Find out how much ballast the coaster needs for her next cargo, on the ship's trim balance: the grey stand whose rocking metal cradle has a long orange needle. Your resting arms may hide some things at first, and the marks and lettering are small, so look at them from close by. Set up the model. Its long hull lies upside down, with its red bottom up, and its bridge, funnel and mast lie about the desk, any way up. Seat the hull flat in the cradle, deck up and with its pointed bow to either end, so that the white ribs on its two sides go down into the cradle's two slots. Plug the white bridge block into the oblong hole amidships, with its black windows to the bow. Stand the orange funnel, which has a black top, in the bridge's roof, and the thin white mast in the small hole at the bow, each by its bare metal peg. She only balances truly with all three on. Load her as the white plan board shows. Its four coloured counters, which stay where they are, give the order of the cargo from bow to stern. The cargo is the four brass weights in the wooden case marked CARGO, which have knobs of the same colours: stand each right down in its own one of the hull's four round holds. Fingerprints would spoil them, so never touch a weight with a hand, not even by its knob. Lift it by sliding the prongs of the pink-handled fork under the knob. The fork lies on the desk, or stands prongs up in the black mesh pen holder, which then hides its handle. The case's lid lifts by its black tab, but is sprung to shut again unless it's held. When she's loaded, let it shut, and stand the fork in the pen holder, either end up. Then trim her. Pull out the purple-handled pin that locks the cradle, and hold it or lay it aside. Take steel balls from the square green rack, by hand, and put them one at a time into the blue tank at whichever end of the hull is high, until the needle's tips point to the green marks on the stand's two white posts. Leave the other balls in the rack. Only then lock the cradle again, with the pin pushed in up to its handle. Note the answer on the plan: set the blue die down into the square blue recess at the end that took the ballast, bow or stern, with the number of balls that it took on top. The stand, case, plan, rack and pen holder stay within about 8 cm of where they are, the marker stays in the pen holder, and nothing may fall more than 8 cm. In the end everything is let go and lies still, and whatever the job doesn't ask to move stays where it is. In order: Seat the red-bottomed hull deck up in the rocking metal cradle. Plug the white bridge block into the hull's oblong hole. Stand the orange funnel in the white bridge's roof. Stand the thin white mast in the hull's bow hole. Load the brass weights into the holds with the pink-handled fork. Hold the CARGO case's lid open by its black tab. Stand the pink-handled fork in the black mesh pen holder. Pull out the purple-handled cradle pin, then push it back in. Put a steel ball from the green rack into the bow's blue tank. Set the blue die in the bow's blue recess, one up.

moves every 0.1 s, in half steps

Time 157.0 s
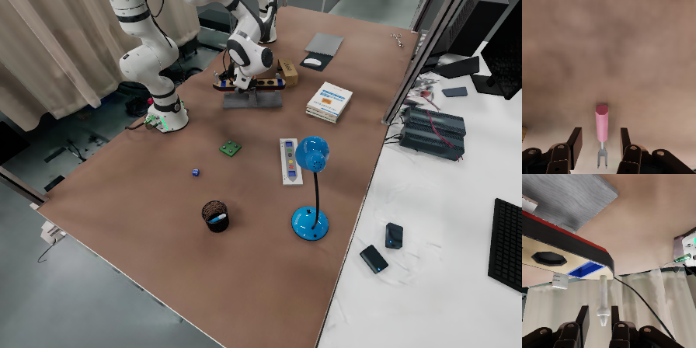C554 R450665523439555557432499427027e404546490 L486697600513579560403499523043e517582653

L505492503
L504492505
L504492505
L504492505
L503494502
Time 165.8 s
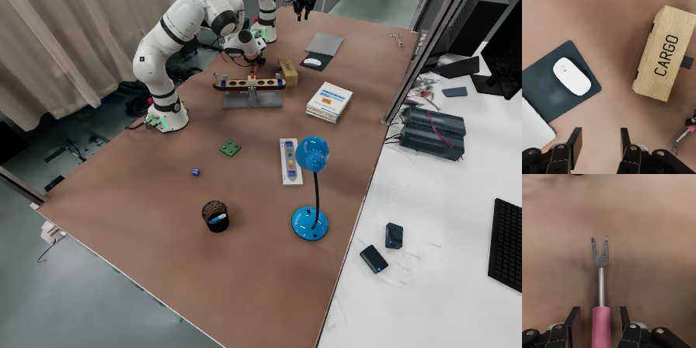C554 R493708625516577562596502473044e453586513 L559644629499600500411499455043e499545728

R502508501
R502510501
R502510501
R502508501
R501508503
R501508503
R501508503
R502508501
R502510501
R500508500
R500506500
R502506501
R502506501
R502506501
R500506500
R499506502
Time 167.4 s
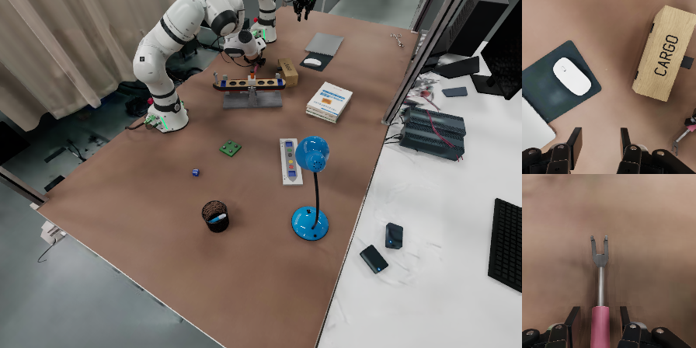C554 R493709625516577562596501473044e453587514 L559644629499600500411499455043e499545728

R499504502
R499504502
hold
R502504501
R502504501
R502504501
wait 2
R499504502501498498460
R499502502500498500460
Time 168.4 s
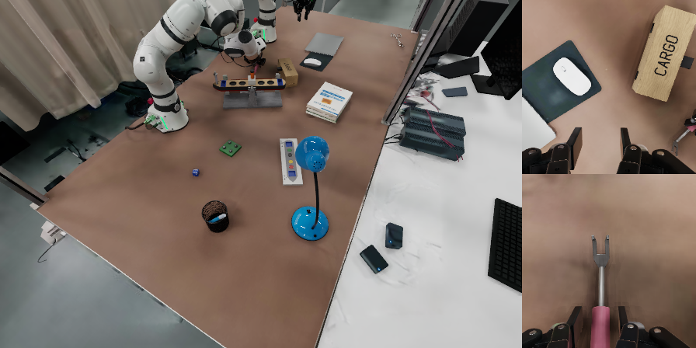C554 R493709625516577561597500474036e453587514 L559644629499600500411499455043e499545728

R500502500500498500460
R501500498500500500469
R500500500500500500479
R500500500500500500482
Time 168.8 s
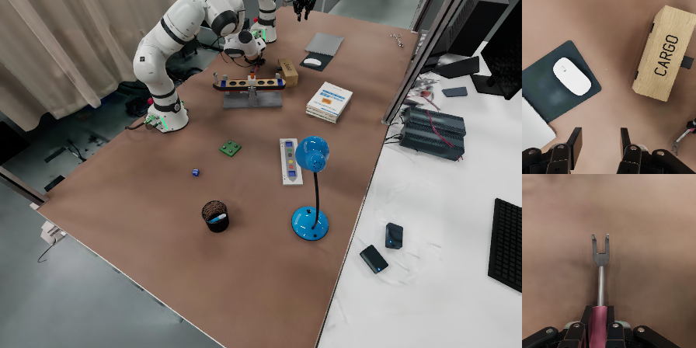C554 R493709625516577561597500475018e453587514 L559644629499600500411499455043e499545728

R500500500500500500482
R500500500500500500482
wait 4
R500480500
R500458500
R500438500
R497422498
R490424497
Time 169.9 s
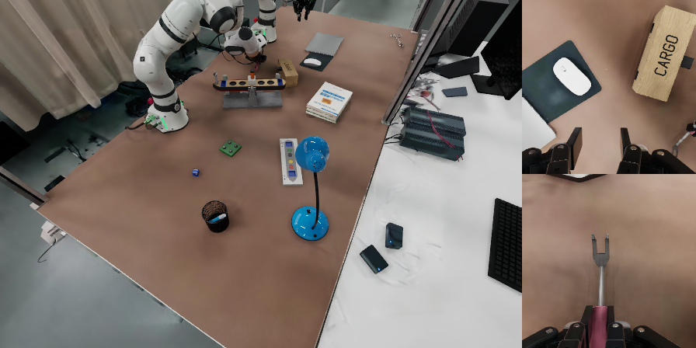C554 R496704627518576562597497475018e452584514 L559644629499600500411499455043e499545728

R484434492499500506490
R479456488498502508490
R477474484498502508490
R475486483498504508490
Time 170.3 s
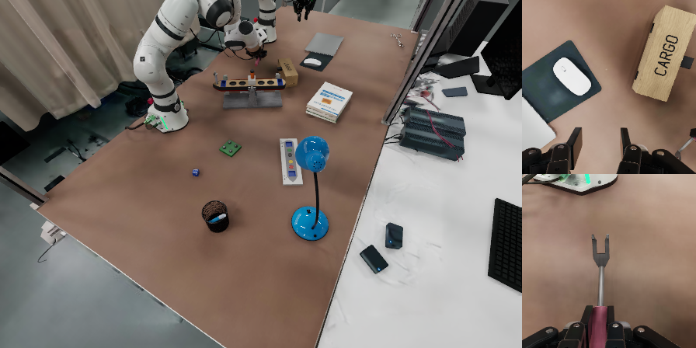C554 R496698627518576562597497476018e449579514 L559644629499600500411499455043e499545728

R476490486498504508490
R479490485499504509490
R480488486499504509490
R482488487499504509490
R482488487499504509490
R482488487499504509490
R482488487499504509490
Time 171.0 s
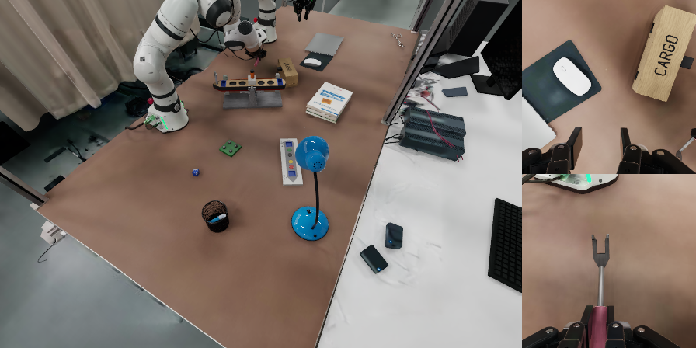C554 R496698627518576562597497476018e448579513 L559644629499600500411499455043e499545728

R482488487499504509490
R484488488499502506490
R487488490
R492492493
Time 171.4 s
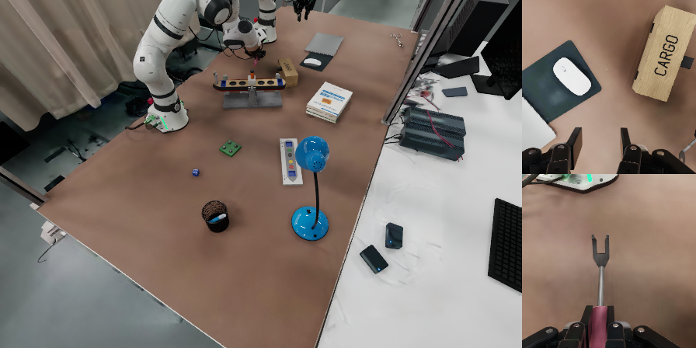C554 R494697626517577562597500475018e447577513 L559644629499600500411499455043e499545728

R494496494
R498500496
hold
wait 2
R489490514 L499500483499502497507
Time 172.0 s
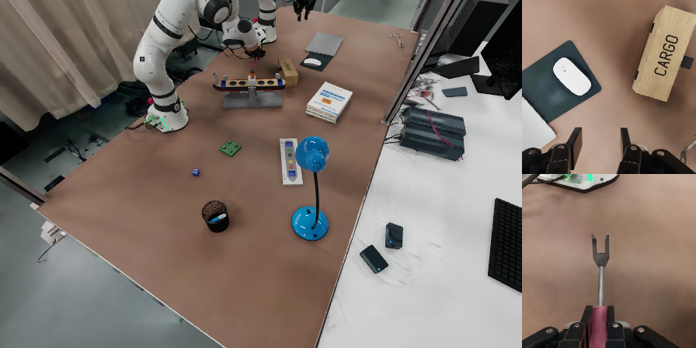C554 R494697625516577561597500475018e446576513 L559644629499600500411499455044e500545727

R481480528 L497500466499506497507
R462460559500496500490 L490502427501516494505
R447446585 L487502392501526491500
R434436614499492497490 L479508352506546485500
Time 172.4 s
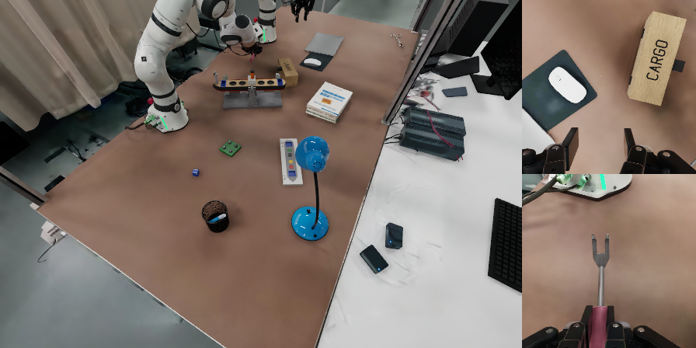C554 R487692633514577562597501477018e442573518 L556643621503600500408502462050e501544724

R428430632499490497490 L471514329510564480500
R424432643499488497490 L460522325513578478500
R426436647499488497490 L454528328518588478500
R432448641499490497490 L451534348522592478500
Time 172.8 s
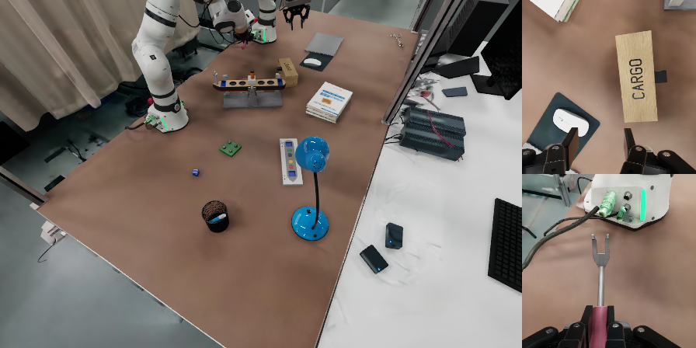C554 R473682653509577563599502483018e428569531 L548645600516599503401516500050e509544711

R438460635500490496490 L451536364525594478500
R449476621500492496490e454528570 L448542388530592476500
R457488612500492496490 L447544405535592477500
R470500594499492497490 L443550424539590477500
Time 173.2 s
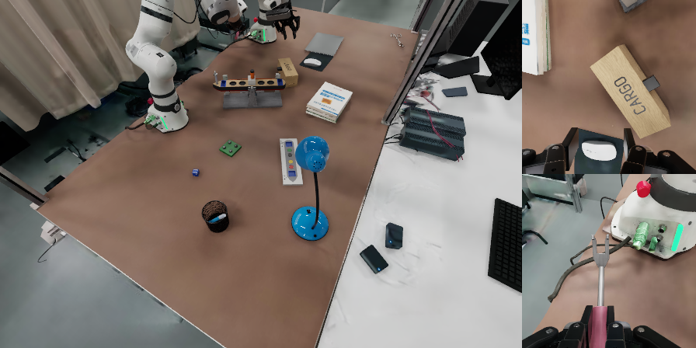C554 R462676668507577563599502487018e419569539 L540650587529596504413525542050e515547698

R478512584499494497490 L441554435541588478500
R489518570500496496490 L438568451546588478500
R494520561499496495490 L437578465548586478500
R501522545499496495490 L439594485547578479500
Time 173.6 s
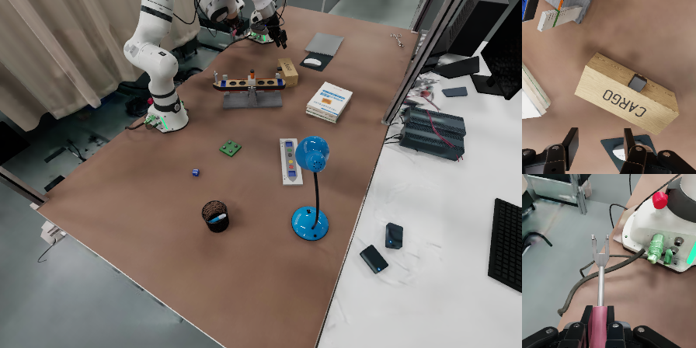C554 R457675677506577564599502489018e416571543 L528661582544589508448518583050e518552686

R506520534 L442602500546572481500
R511518525 L455598513537556485500
R511518521 L466592522530544488500
R509518520 L480574525522530490500
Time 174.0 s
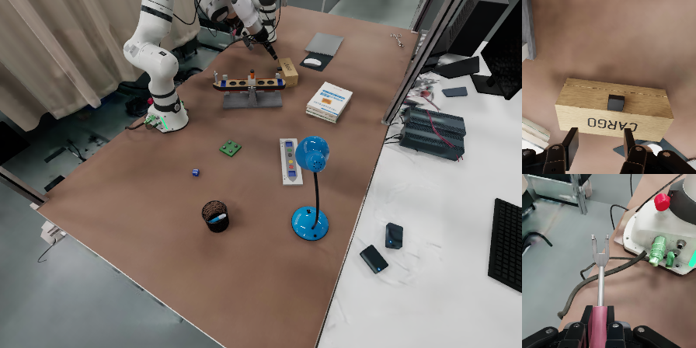C554 R458675678506577563599502489018e416572545 L519674585552585510472506596050e517557677

R509518520 L490558524517522491500
R507518520 L497538517511516493500
R506518517 L501526510506512494500
R505514515 L503514502503508495500
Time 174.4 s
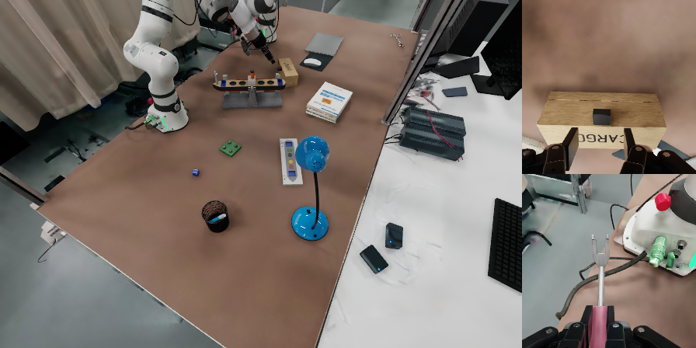C554 R458676679506577563599501490018e416573545 L517682589555583512479500598050e517559675

R505512515 L505508496502506497500
R506510513 L504504493501506498500
R506510513 L503504490501506498500
R504510512 L503504490501506498500
R504510512 L503504490499506497500
R504510512 L503504490499506497500
R504510512 L503504490
R504510512 L502504492
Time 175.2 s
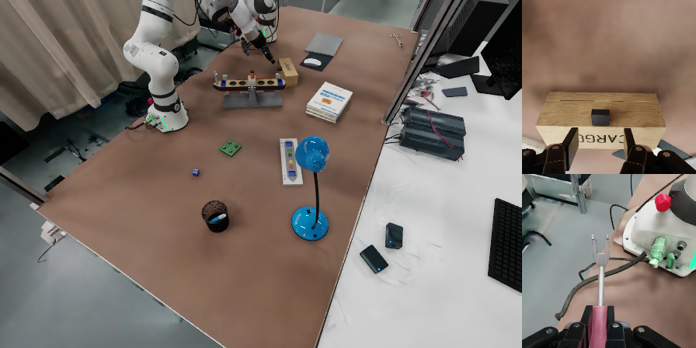C554 R458676679506577563599501490018e416574546 L517682590555582512480500598050e517559675

R503510511 L502504492
R502508508 L501504494
R501504505 L501504494
L501504494
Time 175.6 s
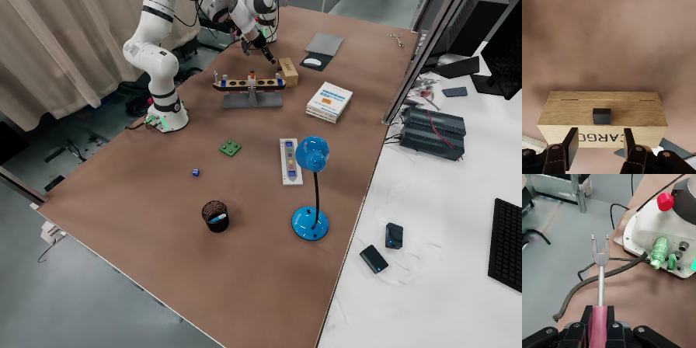C554 R458677680506577563600500490018e416575547 L518682589556582511481500598050e517559675

L501506494
L500506496
L499504497
L499504497
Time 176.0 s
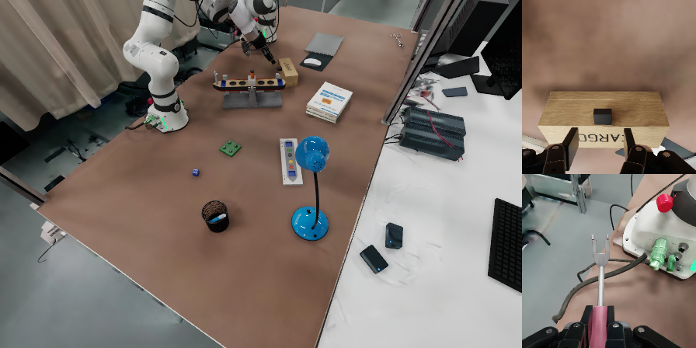C554 R458677681506577563600500490018e416575547 L518682589557582510482500598050e517559674

L498502496
L498502496
L498502496
L499502497
L499502497
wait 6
L510514499
L521530501
L533546503502498501500
L540560507
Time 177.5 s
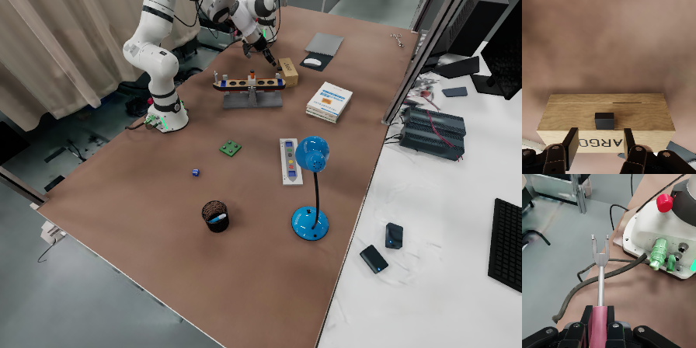C554 R458677681506577563600500490018e416575547 L520686589557582510483499599050e518560673

L537558508
L533550508
L526540506498494499500
L525534505497494498500
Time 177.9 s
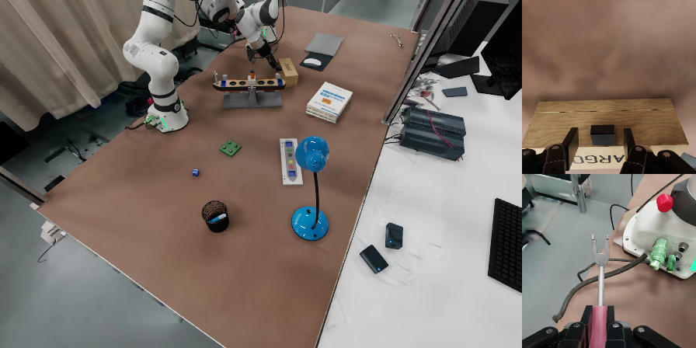C554 R458677680506577563600500490018e416575547 L525694590556582512484497599050e521563670

L520528505496494500500
L518524506496494500500
L513516505496494500500
L510508503496496500500
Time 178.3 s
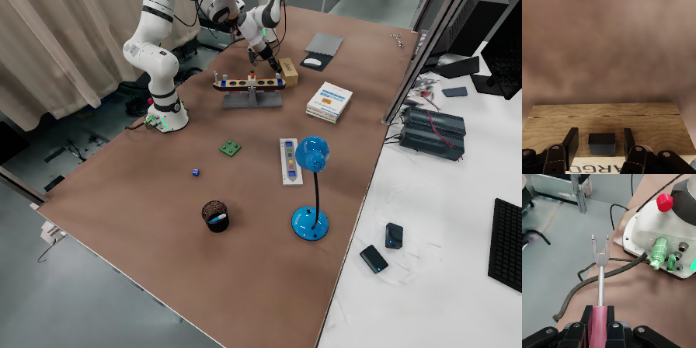C554 R458677680506577563600500490018e416575547 L527697590556582512483497599050e522564669

L505504503496496500500
L505500503497496498500
L505500503497494498500
L505500503497494498500
L504500505497494498500
L504500505497494498500
L504500505497494498500
L504500505497494498500
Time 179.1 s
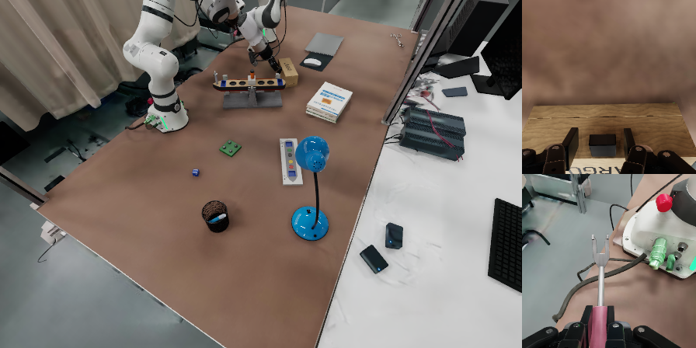C554 R458677680506577563600500490018e416575547 L527697590556582511483498599050e522565668

L504500505497494498500
L505500503
L505498503
hold
